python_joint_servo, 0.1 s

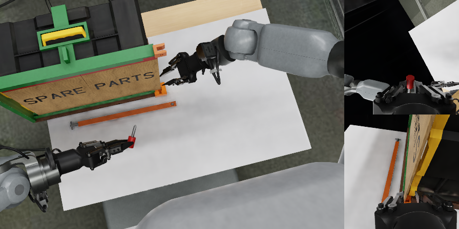R joints 1 46 -79 73 36 10 -33, 461 -61 92, 4 68 -73, 99 9 14, 28. L joints -3 -13 86 -114 86 -4 -35, 268 70 292, 10 -94 -32, 49 33 -81, 17. Camera 120 1 1197, 20 -5 -98, -25 -97 0
right.servo_j([0.026, 0.809, -1.377, 1.282, 0.630, 0.171, -0.578])
right.gripper.move(0.028)
left.servo_j([-0.044, -0.231, 1.501, -1.986, 1.495, -0.064, -0.609])
left.gripper.move(0.017)

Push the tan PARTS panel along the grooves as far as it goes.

right.servo_j([0.030, 0.787, -1.380, 1.272, 0.627, 0.191, -0.597])
right.gripper.move(0.027)
left.gripper.move(0.000)
